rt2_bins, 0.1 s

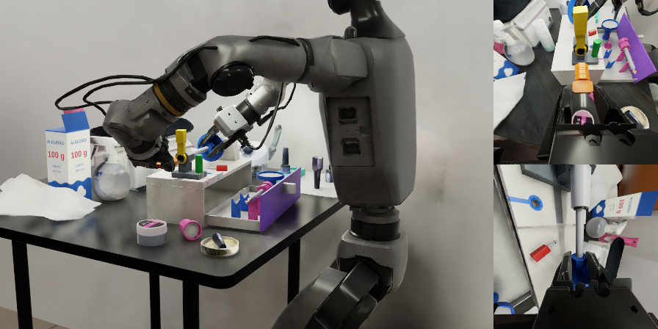R 320 8 124, 71 22 -67, 67 9 74, 22. L 288 202 126, 19 -79 -58, -98 -17 -8, 27. Camera -322 1008 340, 47 -86 -21, -88 -48 1

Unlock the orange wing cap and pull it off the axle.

0 129 122 128 128 128 128 199 128 128 128 128 128 128 255
